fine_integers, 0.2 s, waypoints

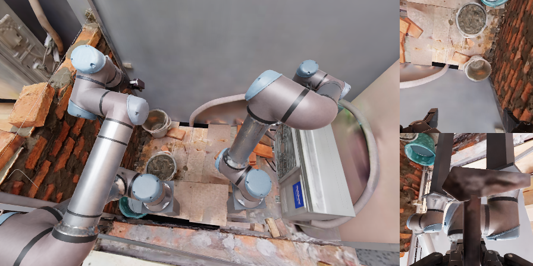R 272 -324 840, -69 67 -27, -68 -73 -5, 23. L 375 297 1016, 46 0 -89, 0 100 0, 88. Camera -186 2 1619, 48 0 -88, -3 -100 -2
27206,-32419,84015,-20488,7644,15147,2331,37479,29695,101638,-26,26633,-17,8758

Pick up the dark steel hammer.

28730,-30653,85051,-19938,7407,15656,1,37480,29695,101640,-26,26632,-17,8760
